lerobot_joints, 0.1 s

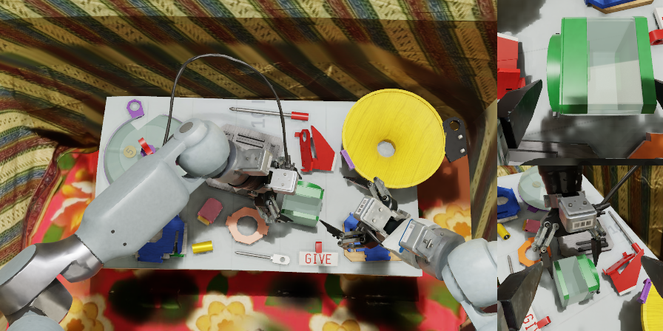R joints -86 33 28 124 19 -21 -36, 368 -138 221, 46 65 -61, 88 -44 19, 86. L joints 33 -69 20 -81 11 23 66, 401 -81 55, -9 -61 -79, -99 13 0, 90. Camera 117 -5 1316, 27 2 -96, 7 -100 0
{"right_j1.pos": -85.6, "right_j2.pos": 33.5, "right_j3.pos": 28.2, "right_j4.pos": 124.3, "right_j5.pos": 18.5, "right_j6.pos": -21.3, "right_j7.pos": -36.1, "right_grip.pos": 85, "left_j1.pos": 33.4, "left_j2.pos": -68.9, "left_j3.pos": 20.1, "left_j4.pos": -80.8, "left_j5.pos": 11.3, "left_j6.pos": 22.8, "left_j7.pos": 65.6, "left_grip.pos": 89}

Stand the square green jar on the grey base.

{"right_j1.pos": -85.6, "right_j2.pos": 33.5, "right_j3.pos": 28.2, "right_j4.pos": 124.3, "right_j5.pos": 18.5, "right_j6.pos": -21.3, "right_j7.pos": -36.1, "right_grip.pos": 84, "left_j1.pos": 33.4, "left_j2.pos": -68.9, "left_j3.pos": 20.1, "left_j4.pos": -80.8, "left_j5.pos": 11.3, "left_j6.pos": 22.8, "left_j7.pos": 65.5, "left_grip.pos": 57}
